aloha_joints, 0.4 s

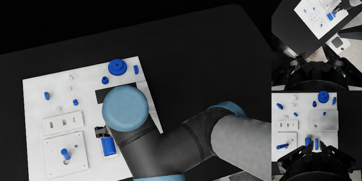R joints -169 -83 135 -156 -94 14, 421 -46 79, 25 -2 -97, -6 -100 0, 24. L joints -205 -117 116 -88 -89 18, 326 249 324, 1 1 -100, -69 -73 -2, 85. Camera 149 6 757, 48 -16 -86, -30 -95 1
[-3.580, -2.050, 2.016, -1.537, -1.556, 0.320, 1.00, -2.945, -1.448, 2.351, -2.722, -1.634, 0.247, 0.28]

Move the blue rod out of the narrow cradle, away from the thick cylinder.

[-3.580, -2.050, 2.016, -1.537, -1.556, 0.320, 1.00, -2.945, -1.345, 2.385, -2.857, -1.634, 0.247, 0.29]
